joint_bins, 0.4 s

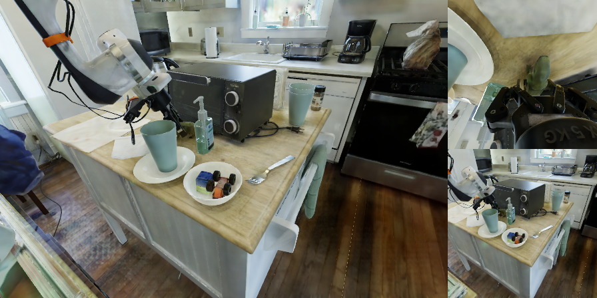R joints 32 28 -35 -135 -57 175 103, 555 -30 25, 33 -31 -89, 68 73 -1, 73. Camera 98 -504 350, 70 46 -54, 53 -85 -4

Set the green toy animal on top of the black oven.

129 128 127 128 127 128 129 92
